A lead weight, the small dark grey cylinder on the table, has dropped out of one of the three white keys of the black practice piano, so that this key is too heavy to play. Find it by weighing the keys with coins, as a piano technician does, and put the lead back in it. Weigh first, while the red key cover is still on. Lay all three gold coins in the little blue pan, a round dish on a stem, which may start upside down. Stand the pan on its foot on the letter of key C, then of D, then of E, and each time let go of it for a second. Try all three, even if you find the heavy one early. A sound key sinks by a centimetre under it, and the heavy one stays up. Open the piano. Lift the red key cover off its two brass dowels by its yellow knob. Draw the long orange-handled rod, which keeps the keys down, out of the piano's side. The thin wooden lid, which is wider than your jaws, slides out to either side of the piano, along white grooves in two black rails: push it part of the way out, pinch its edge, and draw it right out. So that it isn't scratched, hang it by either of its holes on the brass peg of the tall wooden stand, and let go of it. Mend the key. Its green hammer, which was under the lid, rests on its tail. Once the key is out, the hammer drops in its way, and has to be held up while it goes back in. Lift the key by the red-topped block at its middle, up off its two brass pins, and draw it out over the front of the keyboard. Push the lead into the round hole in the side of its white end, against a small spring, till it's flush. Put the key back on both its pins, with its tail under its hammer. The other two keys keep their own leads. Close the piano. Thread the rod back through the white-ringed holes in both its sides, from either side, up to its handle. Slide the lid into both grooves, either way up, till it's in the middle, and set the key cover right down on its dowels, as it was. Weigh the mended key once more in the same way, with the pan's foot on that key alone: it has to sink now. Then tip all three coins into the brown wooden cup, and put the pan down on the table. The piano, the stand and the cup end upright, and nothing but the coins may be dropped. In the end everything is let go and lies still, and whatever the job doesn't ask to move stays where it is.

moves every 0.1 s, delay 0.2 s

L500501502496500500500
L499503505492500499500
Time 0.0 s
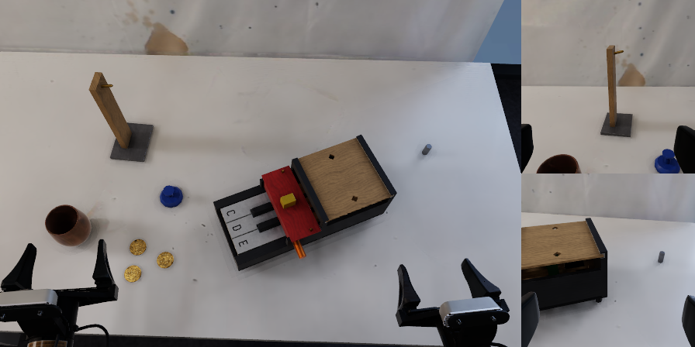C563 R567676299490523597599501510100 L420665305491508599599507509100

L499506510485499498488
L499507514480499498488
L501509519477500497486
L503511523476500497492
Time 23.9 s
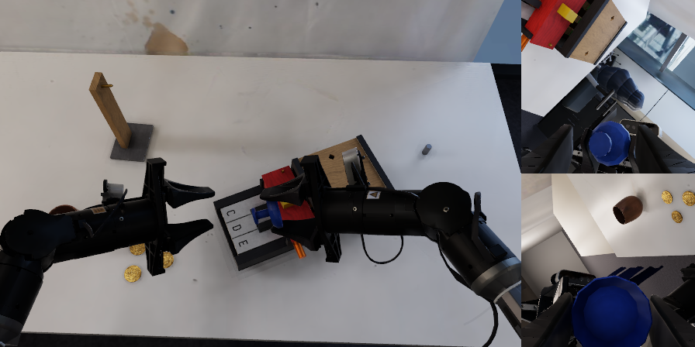C563 R499648311413545519529579446051 L477648313581546537510428568044

R500519495509496486500 L476542504491501517500
R501518495509496486500 L477538504492501516500
R501520495509496486500 L476539503492501517506
R502522496509495485500 L474540503492501518506
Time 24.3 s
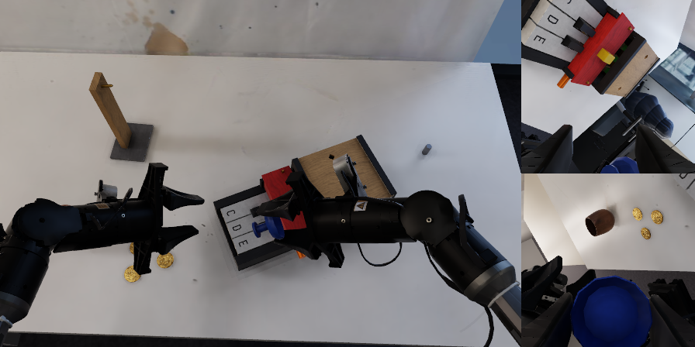C563 R500655309420557519544577454051 L470661315571563533522436574044

R502521496508496486500 L474538504492500517500
R502523496508496485500 L472539505492500517500
R502525496508496485500 L471539506492499517500
R502525497508495486500 L471537507493499517500
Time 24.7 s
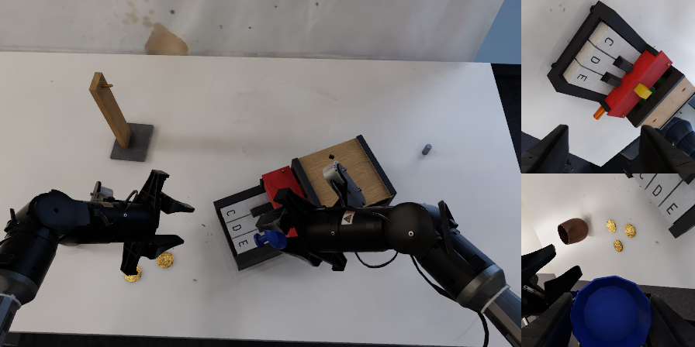C563 R500661307429567520558572462051 L463672316559576525534448578050

R503525498508495486500 L470538507493499517500
R503525497509495485500 L469539506493500518500
R502524497509495486500 L469538505493500517500
R502524498509495486500 L469538505493500517500
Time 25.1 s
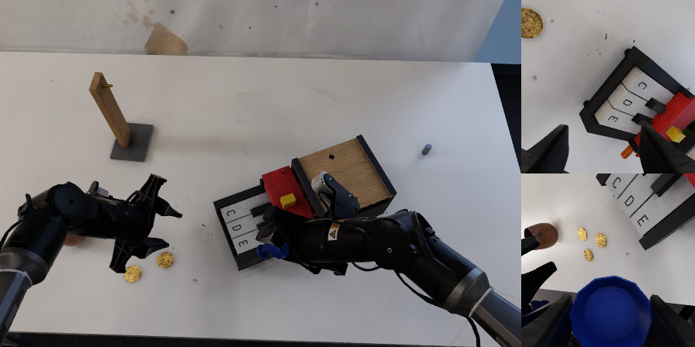C563 R501670305439576521571564470051 L455684318545587519542460582050

R503524498509495486500 L468539504492500517500
R502523498509495486500 L468538504493501517500
R503524498509494486500 L468538503493501517500
R502524499509494486500 L468538503493501517500
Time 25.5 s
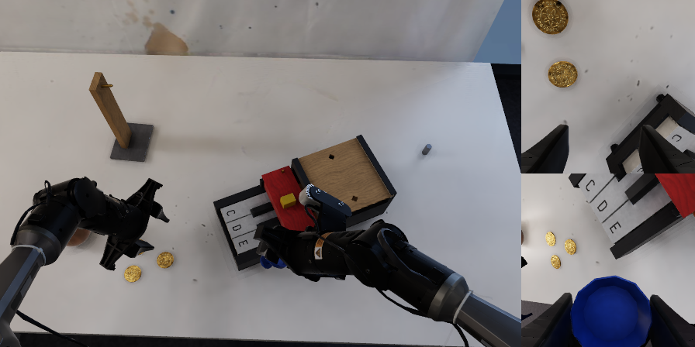C563 R502678304451584524581554479051 L446695320529595513548474584050

R502524499509494487500 L469538502492501517500
R503528498510493485500 L469537502493502517500
R504532497512492483500 L469536502493502517500
R504535496513491481500 L478524502496502512500
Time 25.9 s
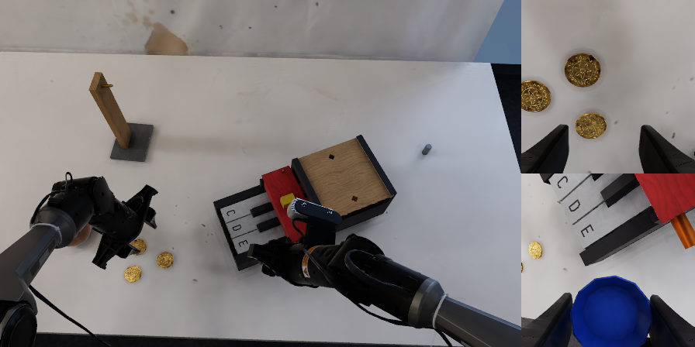C563 R503686303464589528590541487051 L437707321513599505551489585050

R504534497513491482500 L488513501498501507500
R502522499509493487500 L494505501499501503500
R501519499508493489500 L497503500
R501517498508494490500 L497502500
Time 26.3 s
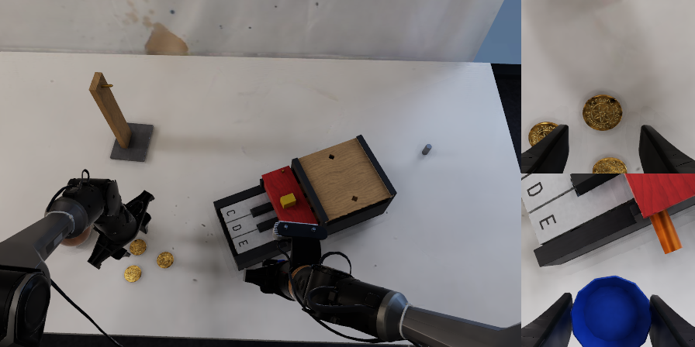C563 R506698301480591535598522499051 L431714322502600501552499585050

R502518497507494490500 L497502500
R503515498507495491500 L497502500
R502510499505496494500 L497502500
R502508499504497495500 L497502500
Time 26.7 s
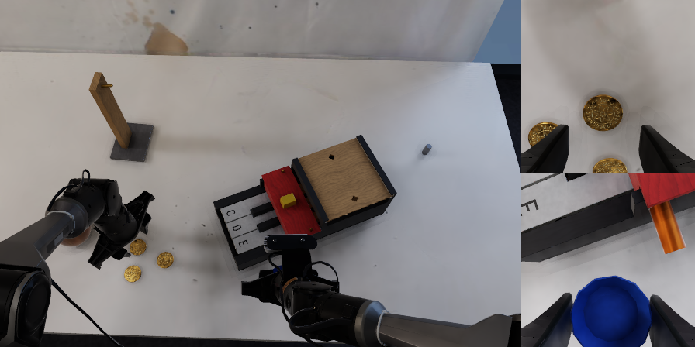C563 R506704300487591540599511505051 L431714322501600501552499585050

R502507500504497495500 L497502500
R502508499504496495500 L497501500
R502508499504496495500
R502508499504496495500
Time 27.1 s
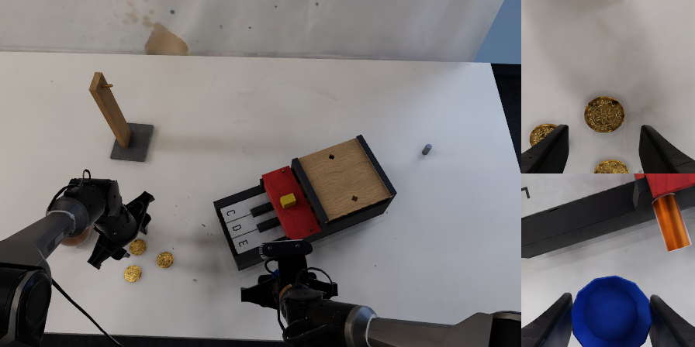C563 R506707300491590543599507508051 L431714321501600500553500585050

R501506499504497495500
R501503499503498496500
R501501500502498497500
R502499501502499498500
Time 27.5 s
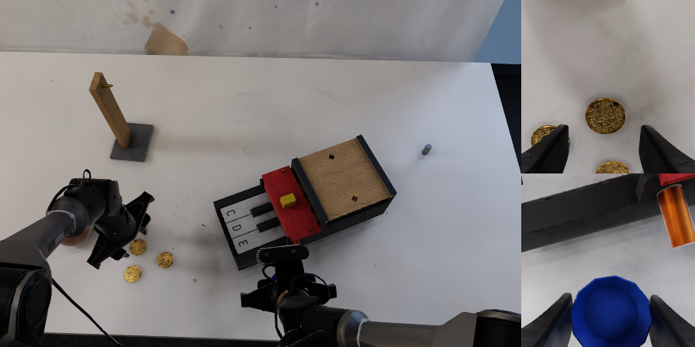C563 R507710299493589545599502511051 L431714321500600500553500585050

R502499501502499498500
R502499501502499498500
R502499501502498498500
R502499501502498498500
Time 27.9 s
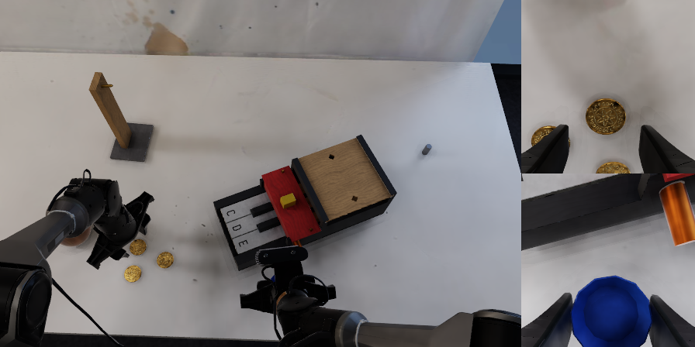C563 R506710299493589545599502511051 L430714321500600500553500585050

R502499501502498498500
hold
hold
hold
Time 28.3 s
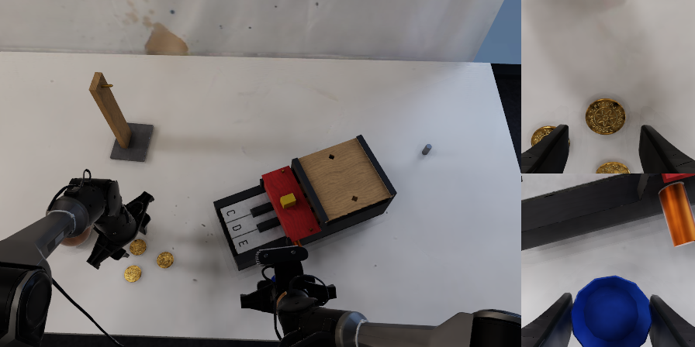C563 R507710299493589545599502511051 L430714321500600500553500585050

R501504500
R501509500
R501510500
R499510500
R497509500
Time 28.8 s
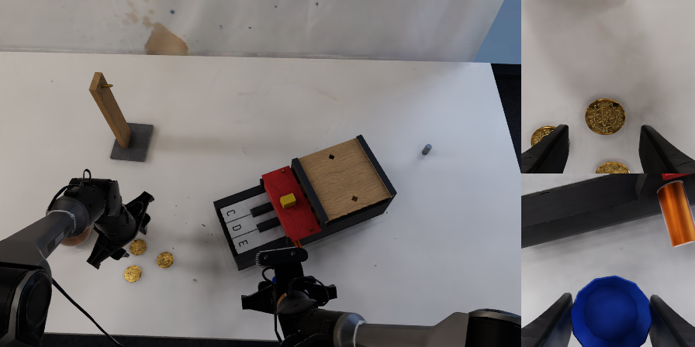C563 R507711299495588547599500512051 L430714321500600500553500585050

R497507499
R497507499
R498507499
R498506499
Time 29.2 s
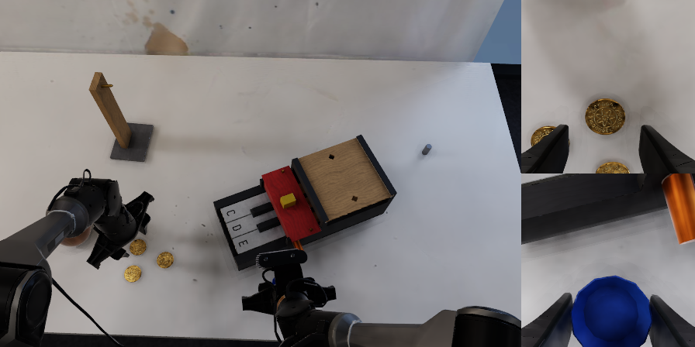C563 R507714300495588547599500512051 L430714321500600500553500585050

R498505499
R497504499
R498503499
R498501499499500500519
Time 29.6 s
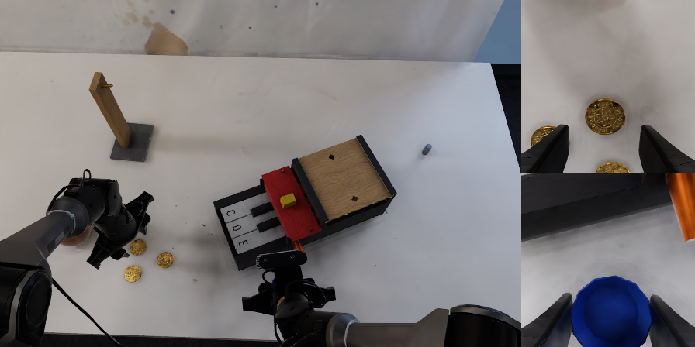C563 R507716300495588547599500512051 L430714321500600500553500585050

R498501498499499500519
R498501498499499500512
R498501499
R498501499
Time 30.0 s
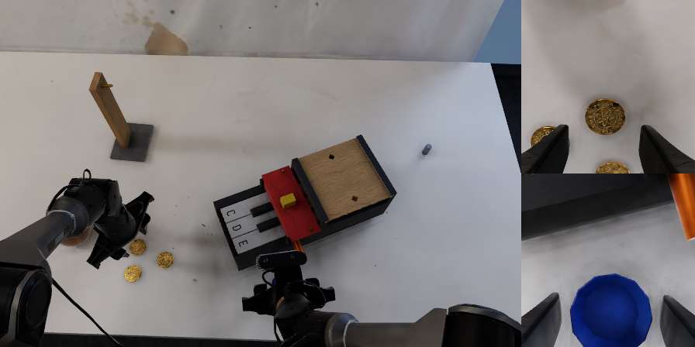C563 R507716300495588547599500512069 L430714321500600500553500585050

R498500499
R498500499
R498500499
R498500499
R498500499
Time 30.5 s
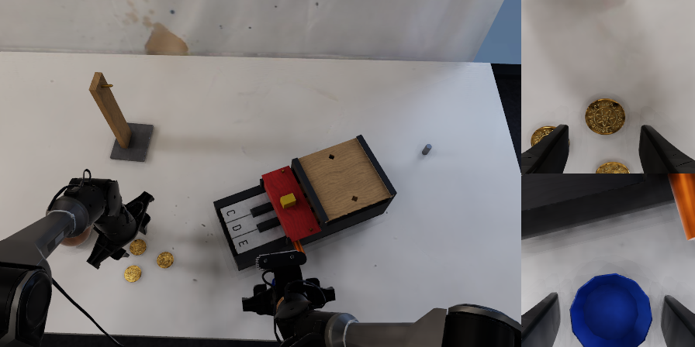C563 R507716299495588546599499512069 L430714321500600500553500585050

R498500499
R498500499
R498500500
hold
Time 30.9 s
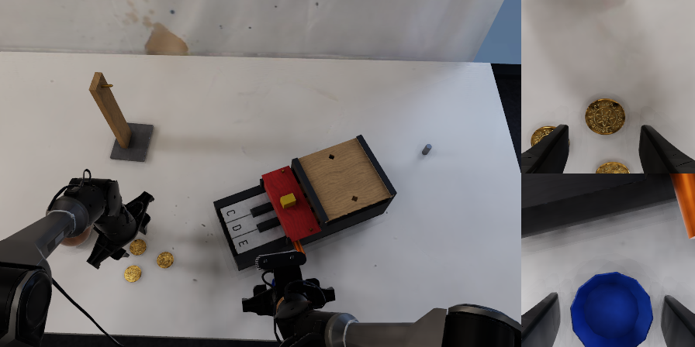C563 R507716299495589546599499513069 L430714321500600500553500585050

R501482501
R502464501500501501500
R516461504499503501500
R530467508498506500500
R539477510497507499500
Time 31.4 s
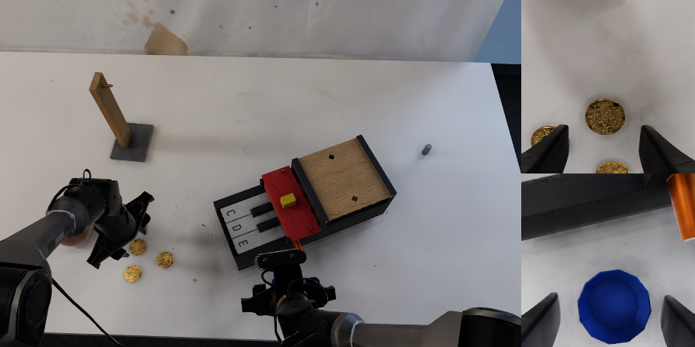C563 R507711299493589545599501513069 L430714321500600500553500585050

R545486509496507498500
R548491508496507498500
R548493508496507498500
R549494507496508498500
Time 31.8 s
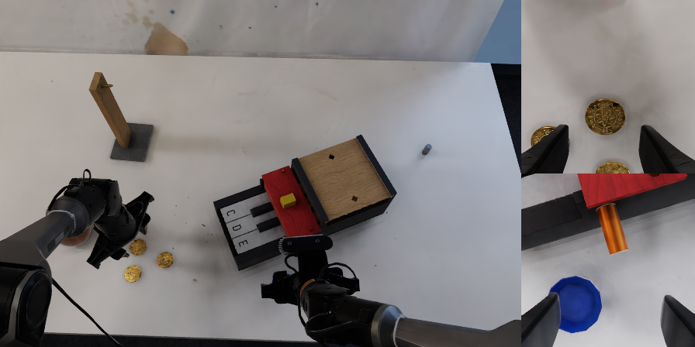C563 R518703301495590542600502507069 L430714321500600500553500585050

R549494507496508498500
R548494506496508499500
R548494505496507499500
R548495503496507499500
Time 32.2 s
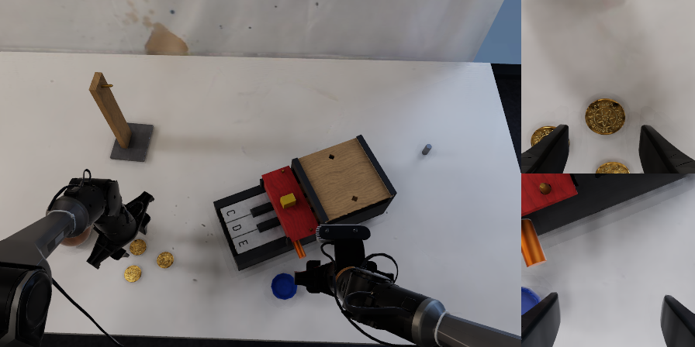C563 R532701304499592538600502498069 L430714321500600500553500585050

R546495502497507499500
R546496501497507499500
R547496501497507499500
R541496500497506499500
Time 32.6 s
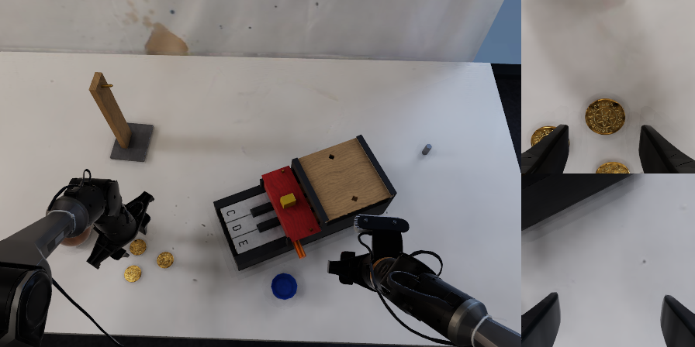C563 R547700305502594535599502490069 L430714321500600500553500585050

R540496499497506499500
R542495498498507499500
R535496498498506499500
R536496497498505499500
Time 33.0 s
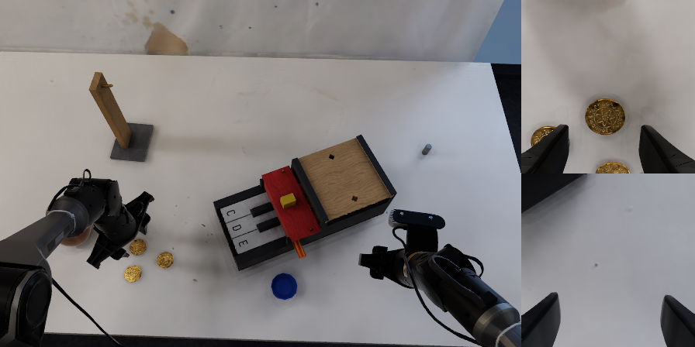C563 R561698306505595532598501482069 L430714321500600500553500585050

R539496496498506499500
R532496497499505500500
R530496496499505500500
R529495497499505500500
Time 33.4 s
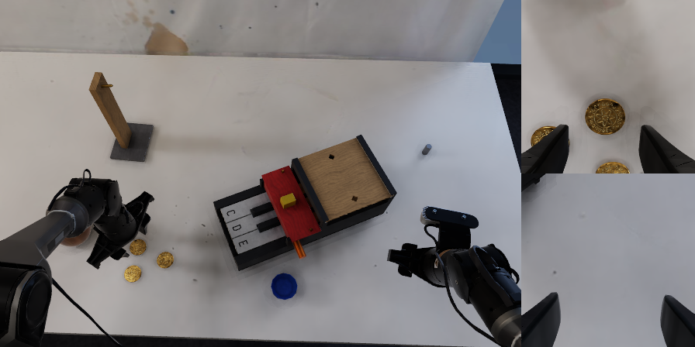C563 R573697305508595529597499475069 L430714321500600500553500585050

R528494498500504500500
R522494499500503500500
R518494500500503500500
R515495500
